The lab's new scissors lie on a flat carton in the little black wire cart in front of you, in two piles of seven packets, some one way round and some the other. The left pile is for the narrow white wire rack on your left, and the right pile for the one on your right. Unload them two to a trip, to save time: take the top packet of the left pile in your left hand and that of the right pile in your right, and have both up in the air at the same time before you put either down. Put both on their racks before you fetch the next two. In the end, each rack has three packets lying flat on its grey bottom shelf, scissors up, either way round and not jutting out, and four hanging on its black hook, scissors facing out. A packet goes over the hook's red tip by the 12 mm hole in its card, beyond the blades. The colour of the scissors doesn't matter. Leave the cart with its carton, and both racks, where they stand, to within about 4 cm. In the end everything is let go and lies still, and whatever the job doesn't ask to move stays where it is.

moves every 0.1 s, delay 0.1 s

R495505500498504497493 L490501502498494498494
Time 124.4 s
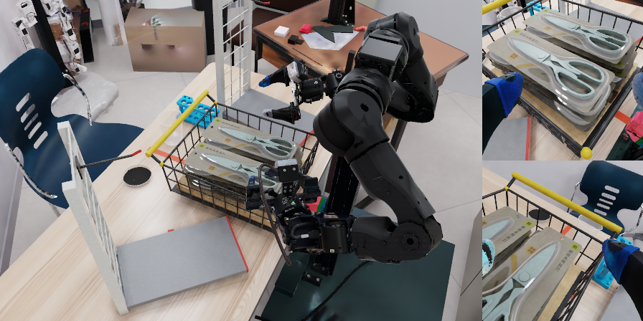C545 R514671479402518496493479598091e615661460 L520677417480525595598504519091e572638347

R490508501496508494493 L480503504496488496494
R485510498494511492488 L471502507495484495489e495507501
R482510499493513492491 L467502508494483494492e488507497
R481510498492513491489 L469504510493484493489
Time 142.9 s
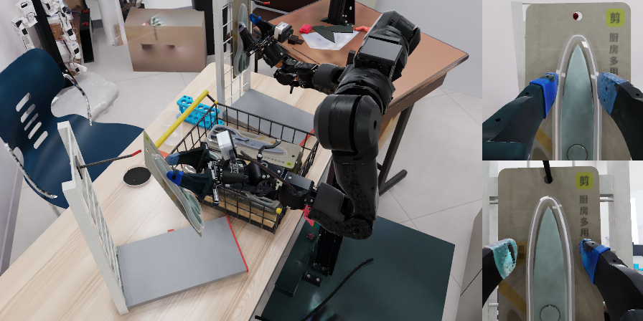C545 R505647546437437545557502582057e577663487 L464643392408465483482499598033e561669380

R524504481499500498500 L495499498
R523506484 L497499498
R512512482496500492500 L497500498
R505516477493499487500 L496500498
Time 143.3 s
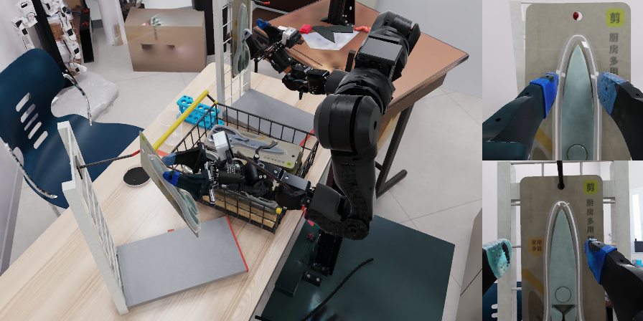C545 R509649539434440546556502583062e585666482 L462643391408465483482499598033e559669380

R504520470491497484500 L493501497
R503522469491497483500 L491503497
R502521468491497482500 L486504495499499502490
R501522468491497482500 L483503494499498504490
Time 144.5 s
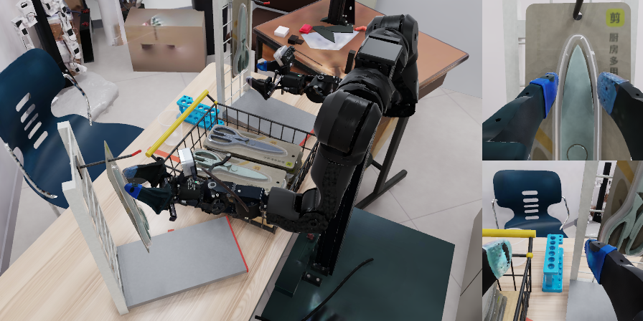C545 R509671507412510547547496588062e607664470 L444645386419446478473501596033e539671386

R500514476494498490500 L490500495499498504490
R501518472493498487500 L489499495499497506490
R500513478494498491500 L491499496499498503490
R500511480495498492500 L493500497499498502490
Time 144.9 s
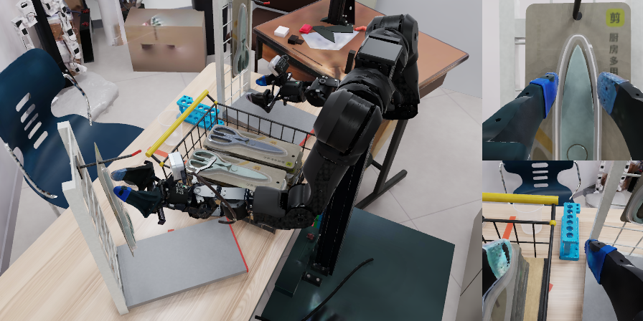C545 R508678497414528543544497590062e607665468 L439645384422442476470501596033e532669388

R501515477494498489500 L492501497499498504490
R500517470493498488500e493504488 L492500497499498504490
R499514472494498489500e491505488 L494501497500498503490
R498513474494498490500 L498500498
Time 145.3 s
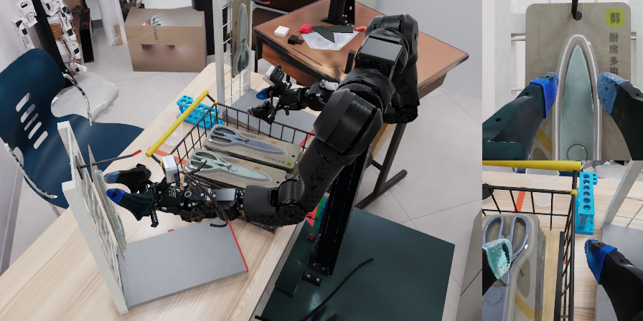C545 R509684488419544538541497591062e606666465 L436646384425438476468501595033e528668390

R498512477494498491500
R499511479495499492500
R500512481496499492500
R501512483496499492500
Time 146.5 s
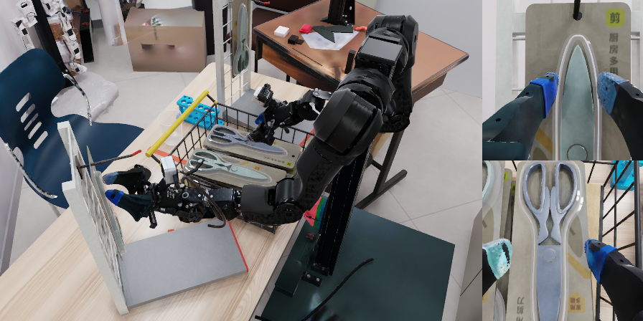C545 R509693471430566528538501593062e599668460 L436646383426438475468500595033e526667390

R503505497
R503504498499500498500
R503504498
R502503499
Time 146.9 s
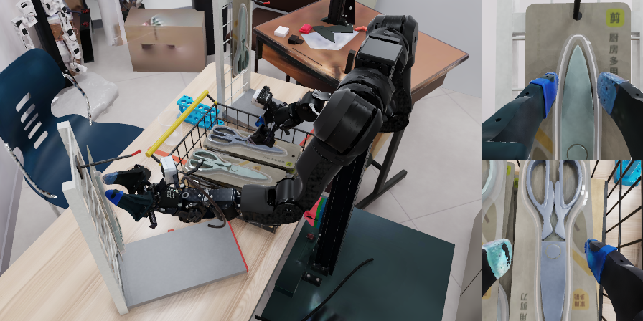C545 R509694470431568527537501593062e598668460 L436646383426438475468500595033e526667390

R502502499
R502502500
R502503500
R501502500
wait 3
L500501500500500500515
L500501501500501500515
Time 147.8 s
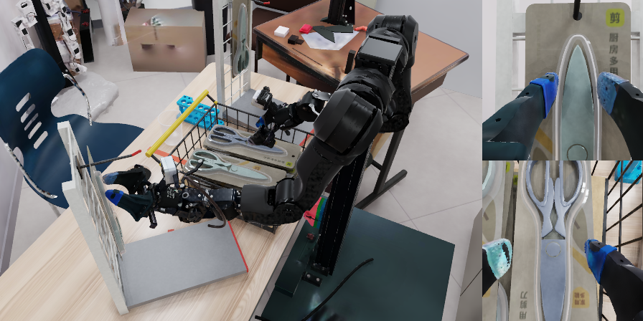C545 R510695470432568527537501593062e598668460 L436646383426437475468500595034e526667390

L500501501500501499527
L500501500500500499517
L512502505500500499509
L524503511500501498500
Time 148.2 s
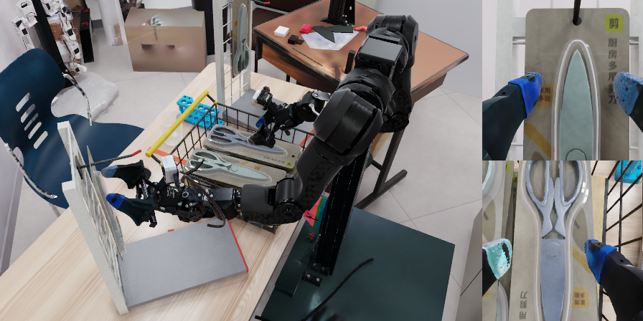C545 R510695470432568527537501593062e598668460 L436645383427437475468500595061e528668390

R501507499498500496500 L528509516500503494500
R502514498497500491500 L525512518500504490500
R501520499496500489500 L521514519499505488500
R498521500496500491500 L520515520499506487500
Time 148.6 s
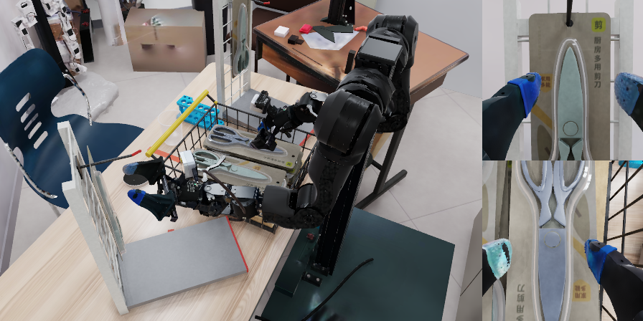C545 R511699469438575524537500593062e597669460 L446648389420444478471503596062e539671389

R499517501498500495495 L519516521500507486500
R499512501499500498495 L519517522500507485500
R500507501500500499476e499500506 L518517521500507485500
R502507501500501498479e499500507 L519517521500507485500
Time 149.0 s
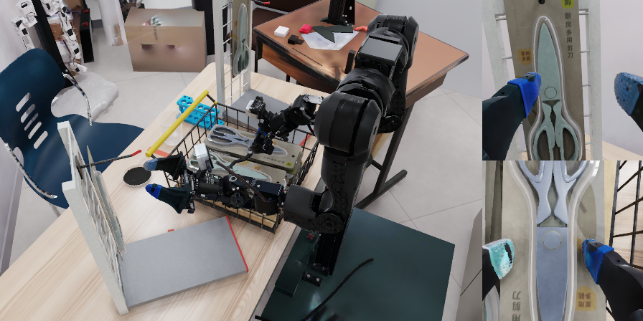C545 R510704470442578523537501593053e594669461 L452654397409461486481508598062e550671386

R502506499499500498465 L519517521500506485500
R502505498499499498475 L519517521500506485500
R503501498499499498476 L519517521500507484500
R503498498499500498477 L520517522500507484500
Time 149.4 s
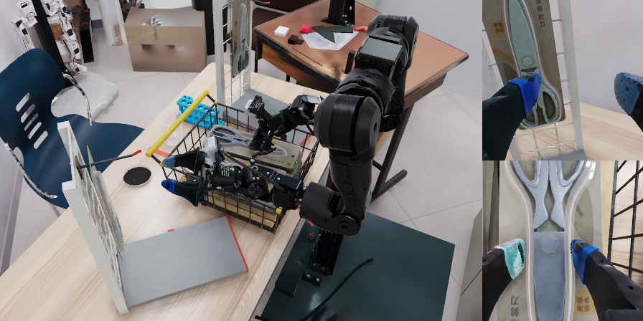C545 R509704470442578523538501593038e593669462 L459661405402480494491512599062e558670384

R503484499499500498477 L520517522500507485500
R502469500 L520517522500506486500
R499473501 L514512514500504491500
R499476515502502504490 L513510513501504492500
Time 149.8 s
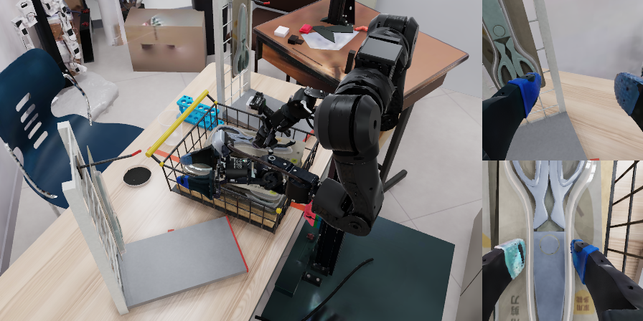C545 R512699469446581521537501593038e593669463 L466667412400499502501513599062e563668382

R508481526501504502490 L514512514500504490500
R510480530501505502490 L515513516500505490500e503498494
R511487532501505502490 L514512516500505490500e502498493
R512496533500505501490 L515513516500505490500
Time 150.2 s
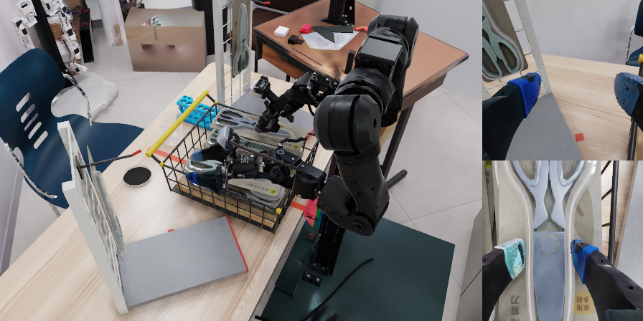C545 R515693477446580524542501591038e594669467 L471672418401511508509512599062e566668382

R513499534502505501490 L514511514500504491500
R514500533501505501490 L515512514500504491500
R514500533501505501490 L516513515500504490500
R512499530502505500490e509497503 L514511513500504491500
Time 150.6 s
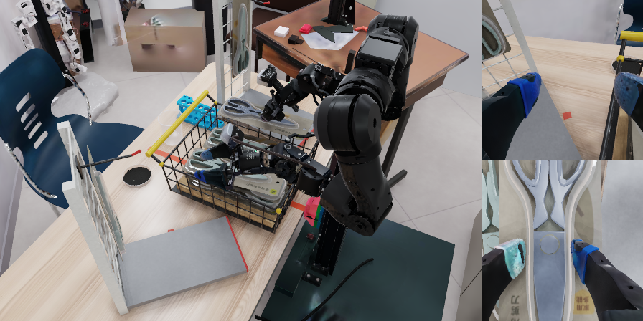C545 R520693490447580527547502588038e599667471 L476676423404523512515511598062e567667381

R512502530501505500490 L513510513500504492500e498500497
R513504532500505500490 L515512515500504491500e497500497
R512504527501504500490 L511509512500503493500
R511505527501504500490 L511508512500503494500
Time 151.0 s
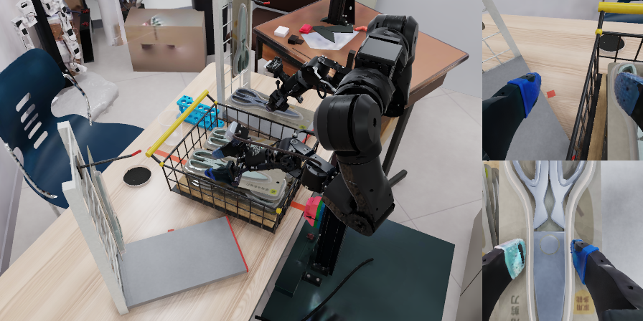C545 R525694501449580531553501585038e602666472 L482681429408535518522509597062e567667381

R511509529501504501490 L513509514500504492500
R509506524502504500490 L510507511501503494500
R508511520 L509506510501502495500
R506515521500502501490 L512509512500503493500e496501500
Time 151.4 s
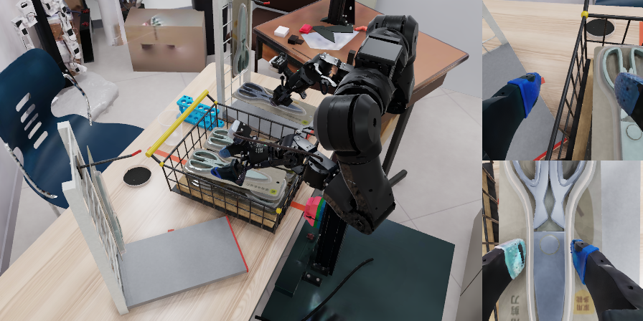C545 R528697510450580534557501582038e604665474 L485684432412542520526508596062e567667382

R508522523501503500490 L514510515500504491500e495502500
R505525517 L512509514500504493500
R502525513 L511509513500503493500
R500523513 L512510512500503493500
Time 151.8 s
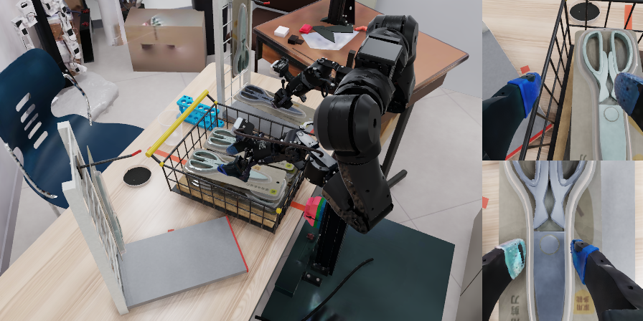C545 R530706517451580535558500582038e604665474 L490687438417550525531505595062e566668383

R498519513 L510507511500503494500
R496516513 L510508510500503494500e495502501
R496514512 L508507510500502495500e493502500
R496511510 L507506509500502496500
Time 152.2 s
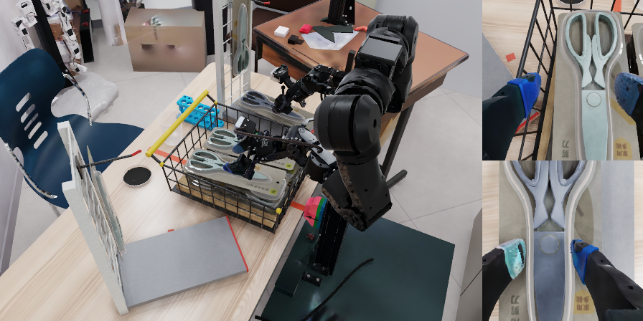C545 R531715522451580535558500581038e602665475 L493690442422557527535502594062e566668384

R497506506 L505504505
R496504506 L505504504500501497500
R496503506 L505504504
R496503506 L504504504499501497500
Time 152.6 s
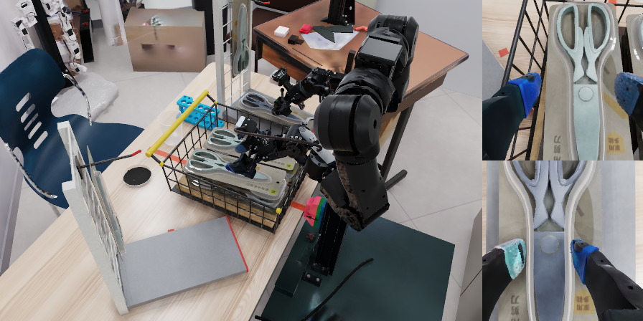C545 R531719524452580535558500581038e600665476 L495692443424559528536502593062e565668385

R497503506 L504503505
R496502507 L503503505500501498500
R496501506 L504503504
R496500505 L503502503
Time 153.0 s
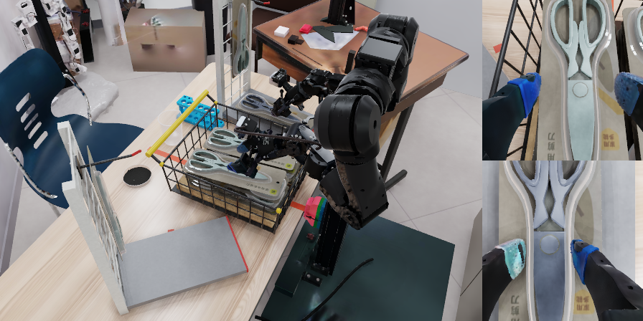C545 R531721526452580535559500581038e599665477 L496693444426561528537502593062e565669386

R496500504 L503503503500500498500e495501500
R497498503 L502502502e495501499
R497497502
R497496502
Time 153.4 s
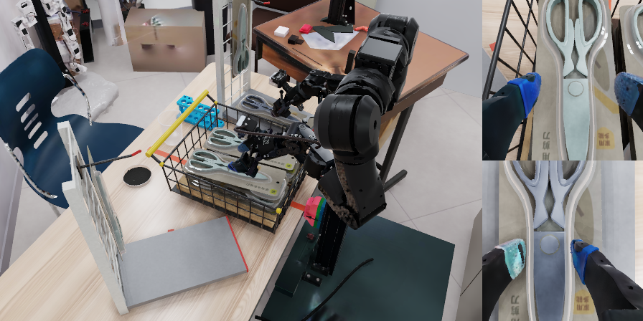C545 R531722527452580535559500581038e598666478 L496694445427562529537501593062e564669386

R497496502
R497496502
R497497501
R497497501
R498498500
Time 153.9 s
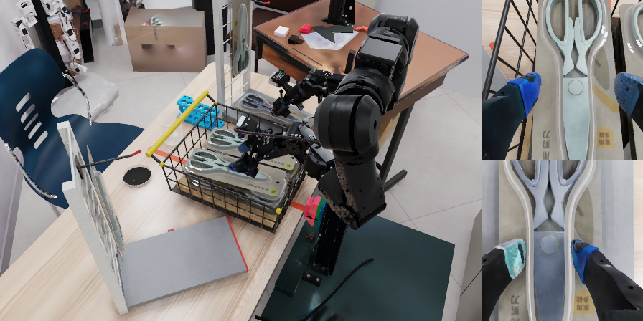C545 R531722527451580535558500581038e598665478 L497694445427563529537501593062e564669386

hold
hold
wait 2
L501506500498500495500
L501512500496500489500
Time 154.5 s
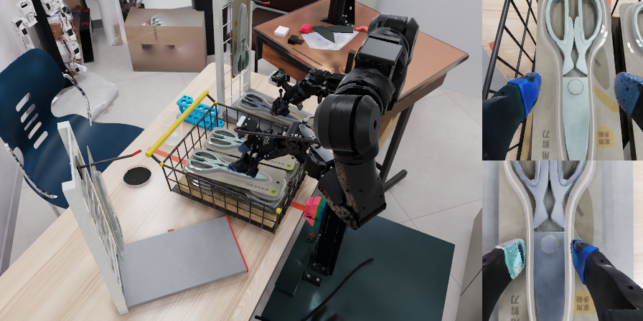C545 R530721527451580535558500581038e598665478 L497695445428564528537501593062e563669386

L500517500495499486500
L499521500495498486500
L500519500497499491495
L499514500499500496495e490502498
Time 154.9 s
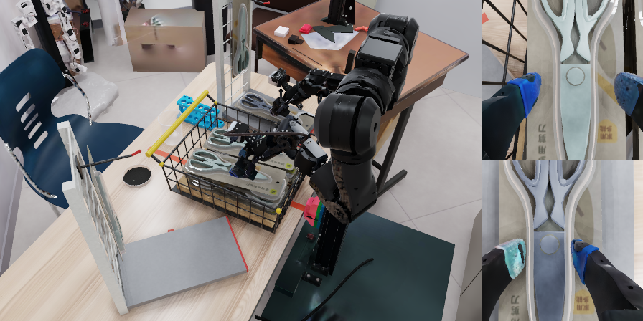C545 R530721527451580535558500581038e598665478 L498702445440577523536500593061e560670390

L500508500499500499477e491502495
L497503499499500501479
L500503499499500500465
L501503498499500500475
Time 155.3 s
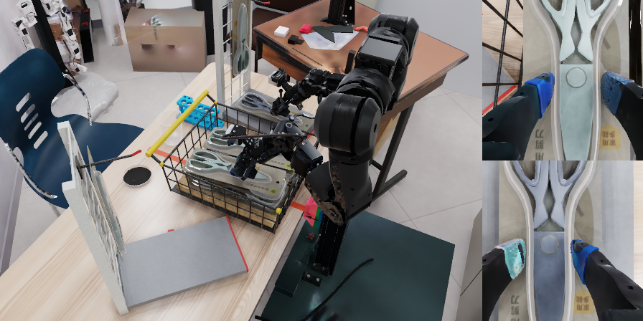C545 R530721527451580535558500581038e598665478 L497704446442578523536500593039e557671390

L501501498499500499477
L500498498499500500477
L501490499500500499477
L501483499
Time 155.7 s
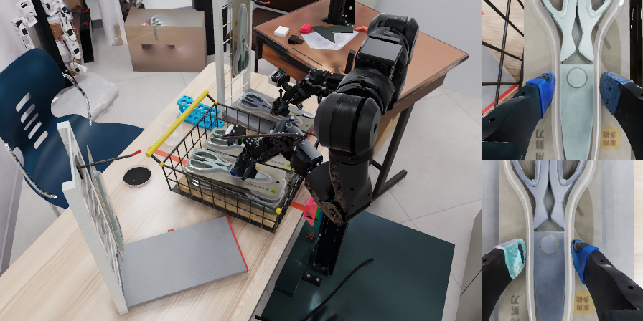C545 R530721527451580535558500581038e598665478 L497703445442579522536500593038e557671390

L499473501
L496465502
L496470503502500503490
L498477503
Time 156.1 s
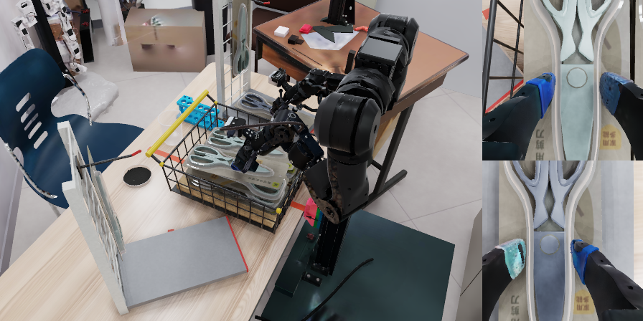C545 R530721527451580535558500581038e598665478 L498695444444580521536501593038e555671391

L499487502
L498492502
L498496502
L498496502
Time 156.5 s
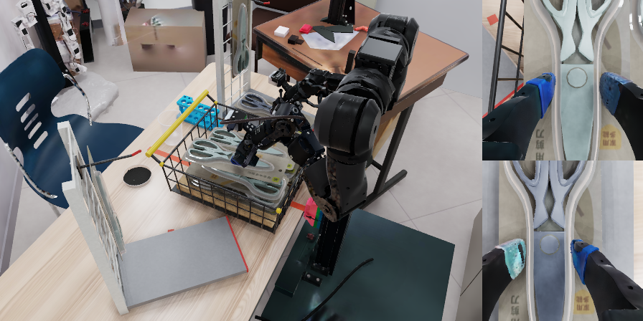C545 R530721527451580535558500581038e598665478 L498692445443580521536500593038e555671392

L498496502
L499497502
L499497501
L499498501
hold
